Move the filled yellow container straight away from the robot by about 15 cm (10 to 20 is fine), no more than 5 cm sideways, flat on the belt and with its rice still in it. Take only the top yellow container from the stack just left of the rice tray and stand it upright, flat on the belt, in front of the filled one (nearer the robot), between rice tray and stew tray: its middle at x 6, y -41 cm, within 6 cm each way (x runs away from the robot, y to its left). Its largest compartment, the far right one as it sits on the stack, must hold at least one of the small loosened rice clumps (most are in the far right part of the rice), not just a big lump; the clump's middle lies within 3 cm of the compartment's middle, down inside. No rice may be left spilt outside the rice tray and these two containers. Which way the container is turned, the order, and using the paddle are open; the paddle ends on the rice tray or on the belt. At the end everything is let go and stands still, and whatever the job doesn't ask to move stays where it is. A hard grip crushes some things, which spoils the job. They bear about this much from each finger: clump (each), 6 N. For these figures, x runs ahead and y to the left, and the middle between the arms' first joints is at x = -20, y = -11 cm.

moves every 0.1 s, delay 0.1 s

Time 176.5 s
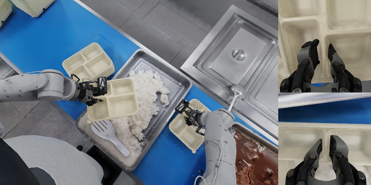C574 R565723282474594523567500574015e550623207 L458689296549587504507500400017e349644289

Re499491505 L551507451500517499490e556529514
L552507452500517499490e558522513
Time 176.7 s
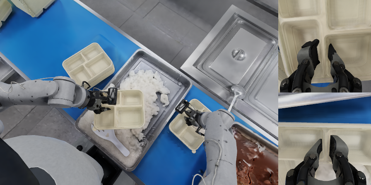C574 R565723282473593524568500574015e550621208 L468690286550587497494500400017e360652291

L550509454500518500490
L551509453500518499490
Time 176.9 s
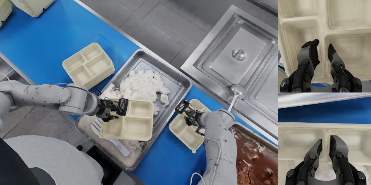C574 R565723282474594524567500574015e550621208 L478692276549587491482500402017e372656293

R500500499500500500535 L550510455500516499490
R500500499500500500535 L550510455500516500490e562503504
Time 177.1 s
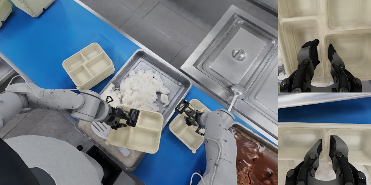C574 R565723282474594523567500574018e550621208 L489694267548586485470500404017e384660292

R501500500500500500528e499493505 L550510456500514500490e562497504
R502498503501501500509e499492506 L549509458501513500490
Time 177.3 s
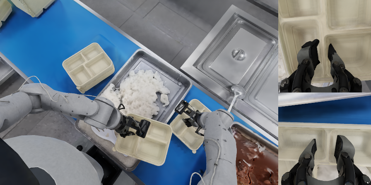C574 R565723281473594523567501574044e550620209 L499696257546586479461499408017e396661292

R502488502 L548509457501513500490
R500478501 L549509458501511500490
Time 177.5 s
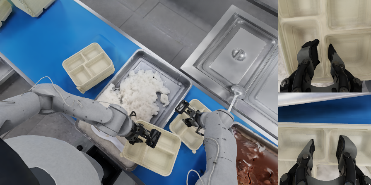C574 R565723281474594523567501574049e550619209 L508699249544586475452499412017e408661290

R500465503 L549510459501510500490
R500457503500501500500 L549510458500510500490e555483478
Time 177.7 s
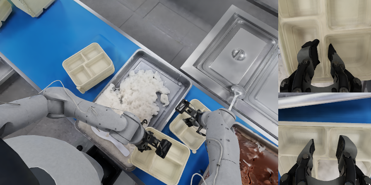C574 R565718281474594522567501574049e551615208 L518701240542586472446499416017e419659286

R494461507498507497500 L540518466500508500490e544484480
R488468511496513495500 L532527474501507500490
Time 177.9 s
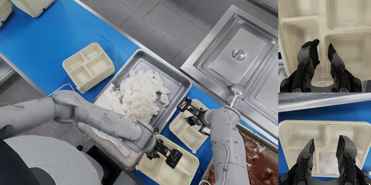C574 R565710282476595522569500572049e552609206 L528703232541586468440499420017e429657281

R480481512493516494500 L516535488502503501490
R479489514492518493500 L505536496
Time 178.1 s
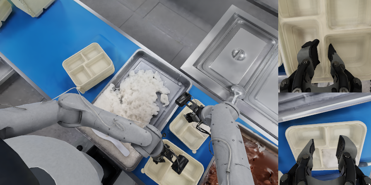C574 R563704285483596521577500564049e552604206 L534709227540586467437500422017e435655277

R474492516491520492500 L499532500
R474492517490522491500 L498524499
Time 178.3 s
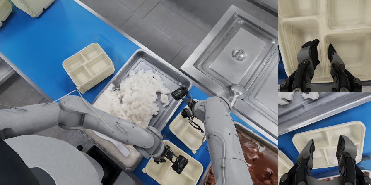C574 R559702287492598517586498551049e550600210 L534716227540586468437500422017e436655275

R466502523492517493500 L499517499
R461512529494514494500 L499515499
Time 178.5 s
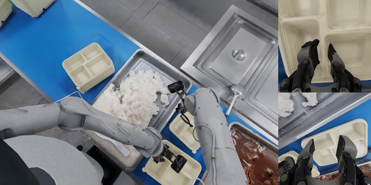C574 R554700291500599510593496538049e547600216 L534720227539586468437500422017e436655274

R463523526496508496500 L499509499500501500528
R466527525e475529526 L499503498500501500528
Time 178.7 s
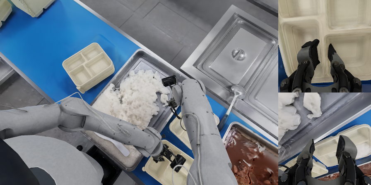C574 R546703297504600506595494530049e541602223 L534723227539586468437500422019e436655274

R476524517e481527517 L500500499500501500522
R479520513 L500501499500500500505
